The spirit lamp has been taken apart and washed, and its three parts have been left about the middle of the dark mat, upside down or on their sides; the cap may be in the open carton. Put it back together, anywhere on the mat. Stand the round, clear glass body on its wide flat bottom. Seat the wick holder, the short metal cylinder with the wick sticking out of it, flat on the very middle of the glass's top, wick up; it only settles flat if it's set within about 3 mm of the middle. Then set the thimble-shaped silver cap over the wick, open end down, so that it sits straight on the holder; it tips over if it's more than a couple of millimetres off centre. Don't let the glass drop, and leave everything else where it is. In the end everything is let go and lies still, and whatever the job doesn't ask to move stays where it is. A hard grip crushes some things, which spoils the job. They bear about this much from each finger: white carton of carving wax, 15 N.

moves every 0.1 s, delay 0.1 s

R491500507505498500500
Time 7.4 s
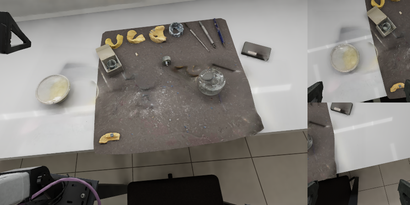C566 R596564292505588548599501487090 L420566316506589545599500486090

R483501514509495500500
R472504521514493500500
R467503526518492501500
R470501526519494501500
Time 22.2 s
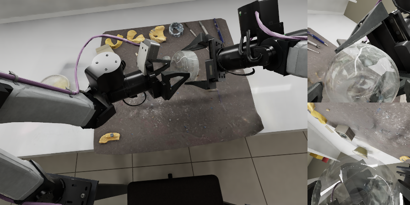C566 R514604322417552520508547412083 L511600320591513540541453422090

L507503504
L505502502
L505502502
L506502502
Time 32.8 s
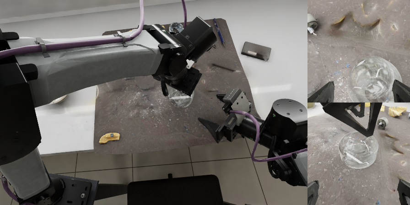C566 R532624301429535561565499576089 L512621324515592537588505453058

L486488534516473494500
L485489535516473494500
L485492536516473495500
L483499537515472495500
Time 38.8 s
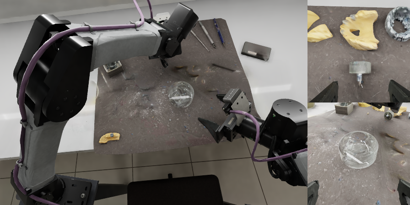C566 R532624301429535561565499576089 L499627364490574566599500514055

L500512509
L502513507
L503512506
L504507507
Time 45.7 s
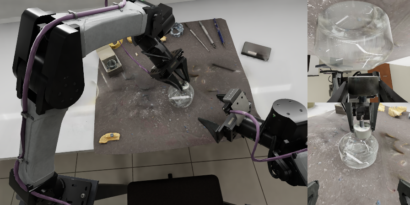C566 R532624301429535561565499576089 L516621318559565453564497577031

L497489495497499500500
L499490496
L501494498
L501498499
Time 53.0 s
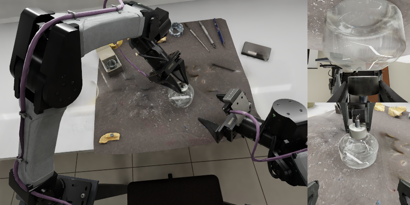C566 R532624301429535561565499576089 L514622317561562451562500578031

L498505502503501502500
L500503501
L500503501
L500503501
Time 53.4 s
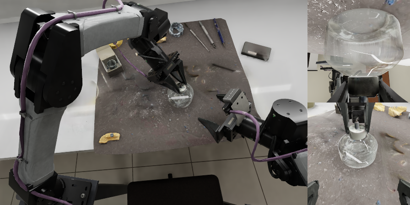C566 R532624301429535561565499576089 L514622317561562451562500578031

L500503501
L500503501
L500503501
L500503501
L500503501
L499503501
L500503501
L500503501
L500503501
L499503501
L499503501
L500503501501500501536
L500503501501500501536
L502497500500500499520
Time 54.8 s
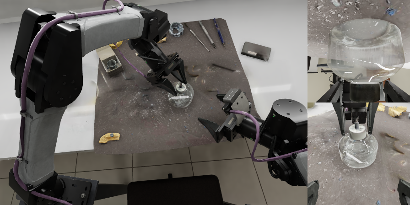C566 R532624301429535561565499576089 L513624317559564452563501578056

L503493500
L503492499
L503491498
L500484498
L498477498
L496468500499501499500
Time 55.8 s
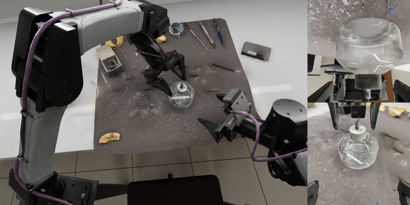C566 R532624301429535561565499576089 L510621318554569451566501575066

L491465510524516490495
L489463513526518489492
L486464514526519489492
L484467515526520490492
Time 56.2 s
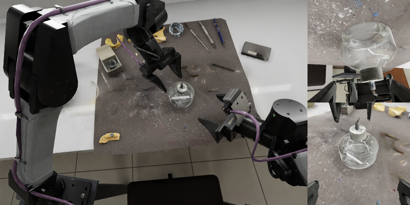C566 R532624301429535561565499576089 L506619320549575456576488564057

L483468516526521491492
L481469516526522491492
L481469517526523491492
L479470518525523492492
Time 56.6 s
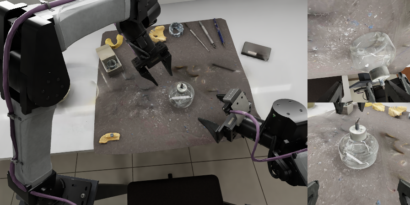C566 R532624301429535561565499576089 L499618324542583463587474542044

L479471518525524493495
L478473519524525494500
L478474519525525494500
L478474520524526494500
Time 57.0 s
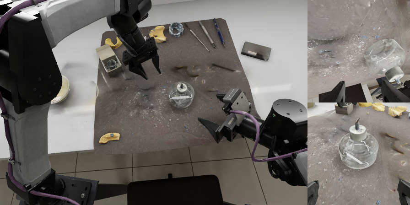C566 R532624301429535561565499576089 L491618327536588468593470521040

L477474521524526495500
L477477520523527496500
L476479520522527497500
L476480520521528498500
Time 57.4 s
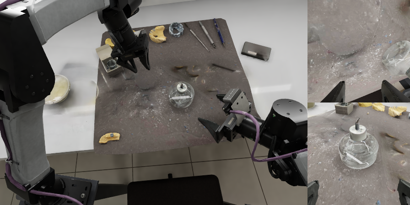C566 R532624301429535561565499576089 L482618332528593475595469495040

L476481520521528498500
L476482520520528499500
L476483520519528499500
L477483523519529500500
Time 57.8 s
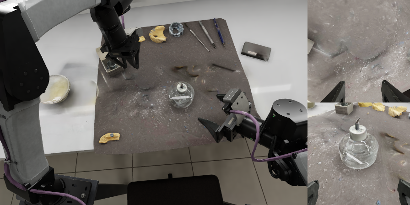C566 R532624301429535561565499576089 L473619336519596480591475468040

L478484524519529500500
L478486524518530501500
L479488524518530502500
L479489525517529502500
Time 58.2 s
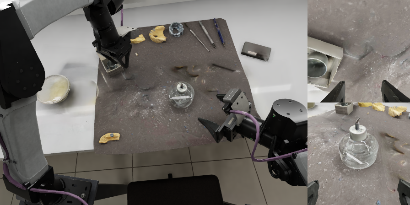C566 R532624301429535561565499576089 L463622341508599487579486441040

L480490525516529502500
L488486522514522500500
L491488521512519500500
L494490519511517499500
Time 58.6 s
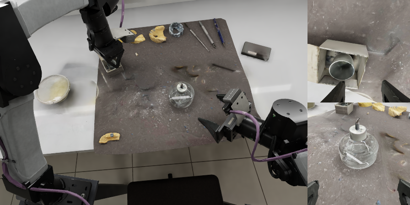C566 R532624301429535561565499576089 L456624344500600492566494425040

L495492518510515499500
L496494516509512498500
L499494515508510498500
L501495513508508497500
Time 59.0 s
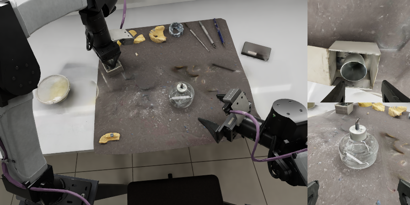C566 R532624301429535561565499576089 L453626346496600495556498418040

L503494512507506496500
L504495510506504495500
L505494510506502495500
L506495509505501495500
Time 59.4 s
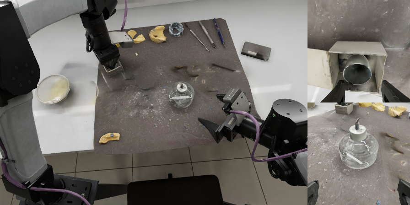C566 R532624301429535561565499576089 L452629347495600496553500415040

L506493509505501495500
L507491510505501495500
L507491509505501495500
L507491509505501495500
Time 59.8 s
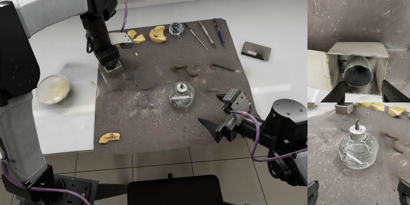C566 R532624301429535561565499576089 L452629347494600497553500415040

L507491509505501494500
L507491508505501494500
L506491507504501495500
L505490505503501496500
L504490504503501497500
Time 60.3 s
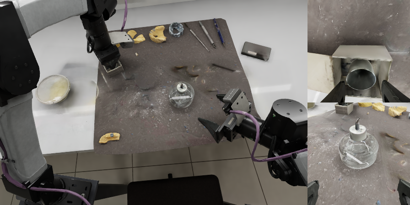C566 R532624301429535561565499576089 L452629348496600498552501415040

L503490504503500497500
L502491503502500498500
L501493502
L501497501
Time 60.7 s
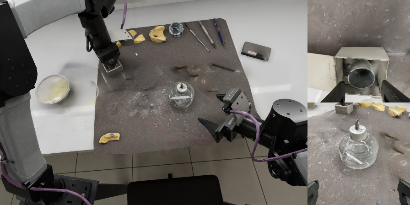C566 R532624301429535561565499576089 L453627349499600500552501415040

hold
hold
hold
hold
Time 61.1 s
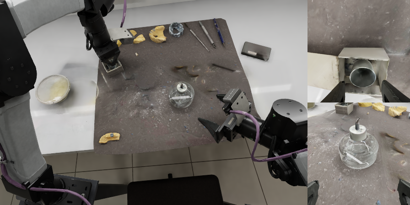C566 R532624301429535561565499576089 L453627349499600501552501415040

L500502499
hold
hold
L500502500
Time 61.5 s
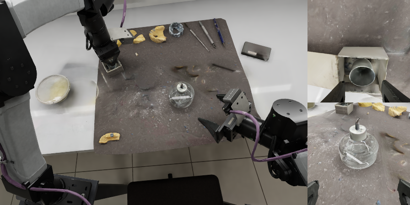C566 R532624301429535561565499576089 L453626349499600501552501415040

L500502499
L499504500500502500500
L498506500500505500500
L498509500500506500500
L499512500500506500500
L498512500499504500500
L498513499499503500500
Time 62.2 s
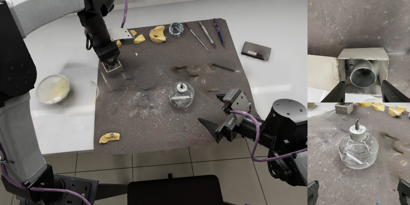C566 R532624301429535561565499576089 L453627349499600501548502412040

L498514499
L498516498
L497517497
L497517497
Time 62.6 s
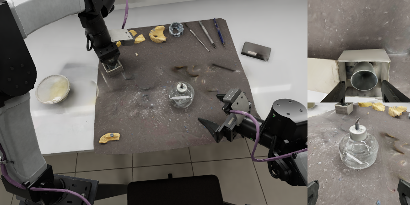C566 R532624301429535561565499576089 L453628350499600502546502411040

L497517497
L498515498
L498513498
L498512498
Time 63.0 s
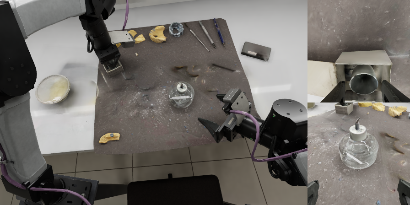C566 R532624301429535561565499576089 L453629350500600502546502411040

L497512497497500501500
L497512497497500501500
L497512497497500501500
L498510497
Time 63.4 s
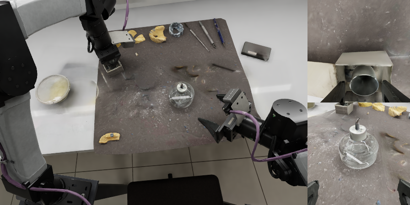C566 R532624301429535561565499576089 L453631349499600501546502411040

L498507498
L499503499
L499502499
hold
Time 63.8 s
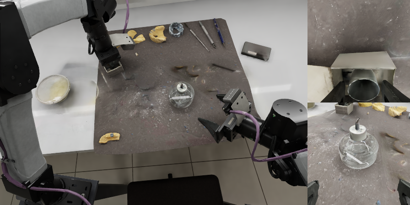C566 R532624301429535561565499576089 L453632349499600500546501411040

hold
L500500500500500500495
L500500500500500500495
L500500500500500500495
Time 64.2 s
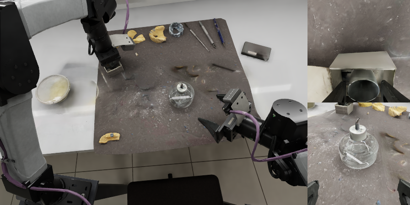C566 R532624301429535561565499576089 L453632349499600500546500411036

L500500500500500500495
L500500500500500500495
L500500500500500500495
L500500500500500500495
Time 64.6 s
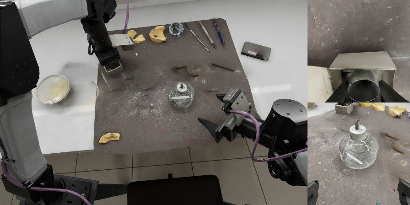C566 R532624301429535561565499576089 L453632349499600500546500411033

L500500500500500500508
hold
hold
hold
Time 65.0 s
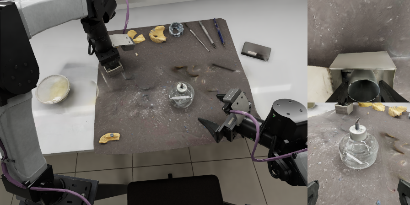C566 R532624301429535561565499576089 L453632349499600500546500411033

L500498500
L500496499
L500493499
L500490498
L499486498499500500500
L499482497
L500477498
L500474500
L501471502
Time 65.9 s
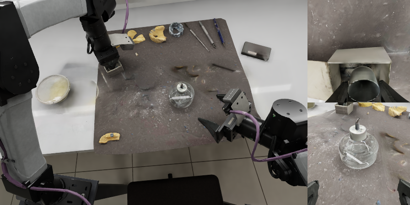C566 R532624301429535561565499576089 L452630348498600498546499411033

L502469504503500499500
L501474503
L501480501
L501483500
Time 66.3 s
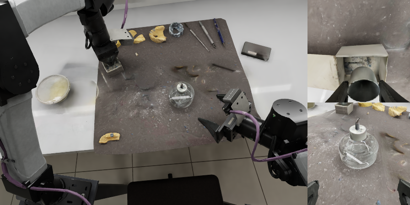C566 R532624301429535561565499576089 L452627349498600498546499411033

L501483501
L501483502
L501483502503500499500
L501483503503500499500
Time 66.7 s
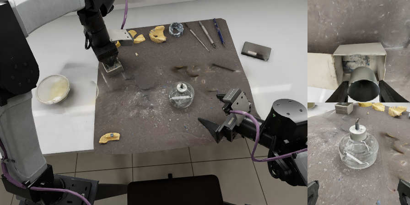C566 R532624301429535561565499576089 L452626348498600497546498411033

L501485503503500499500
L501491502
hold
L500503499
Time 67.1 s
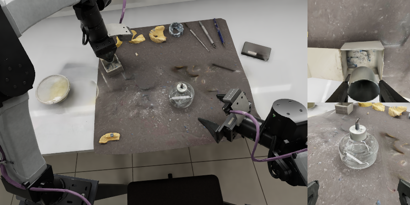C566 R532624301429535561565499576089 L453622349499600500546501411033

L500503499
L500503500
L500503500
L500503500
L500503500
L500503500
L500503500
L500503500
L503498500500500497500
L505492500501500495500
R500501501495501503492 L510487502503501488500
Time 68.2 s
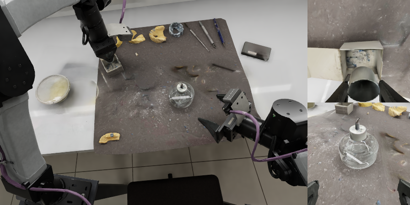C566 R532624301429535561565499576089 L453622349501600500546500411033

R500501502491502506492 L514482503506501481500
R499501504485502510484 L519477503508500476500
R498499505481503513484 L522474501510500474500
R499495508479503516484 L528474502511500473500
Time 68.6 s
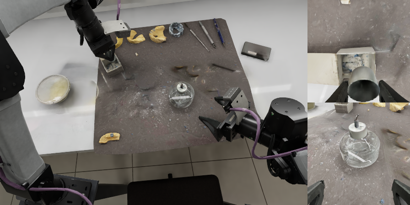C566 R532625302428537559566511574068 L456618348518598503547494412033

R500492509477504517485 L532475501511500472500
R501487510477504518490 L535476502511500471500
R501483511477504519500 L536476502511499471500
R501482510477504519500 L538475503511499470500
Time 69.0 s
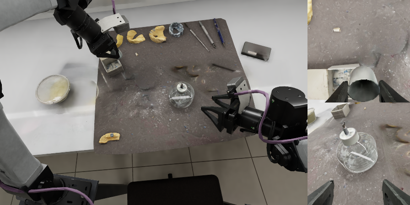C566 R532624305426538556567533567054 L462614346539592509545489411033

R501481510476504519500 L539474504511499470500
R501480510476504519500 L540472504512499470500
R501478511476504520500 L541472503512499470500
R501477511476504520500 L542471502513499469500
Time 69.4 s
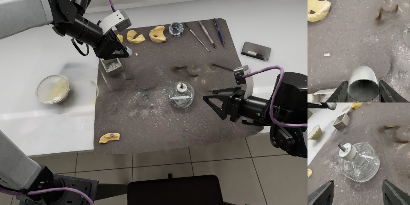C566 R533618310422536552561560551054 L472610344562576516544483412033

R501477511476504520500 L545469502513499469500
R501475511477504519500 L546468501513500469500
R501474512477504519500 L545466501514500470500
R501474512478504519500 L541466501514500471500
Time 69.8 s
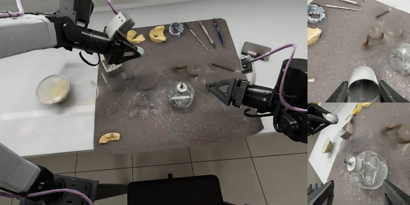C566 R533614314419533549553577535054 L481609342577560522542478412033

R501473512478504519500 L538466500514500472500
R501474512478504519500 L536465500514500473500
R500475513477504519500 L535464499514500474500
R500476514477505519500 L534466498513500475500
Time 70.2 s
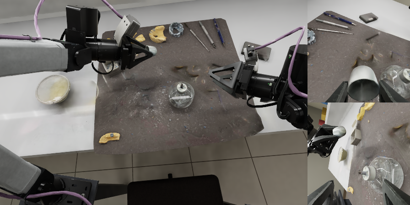C566 R533607318416529547539591515054 L491606340588540527538475411033

R499478514477505519500 L533472497512500476500
R498481516477505519500 L532479495510500477500
R497482517477505519500 L532482494509500478500
R492483521481505518500 L529483494509499481500
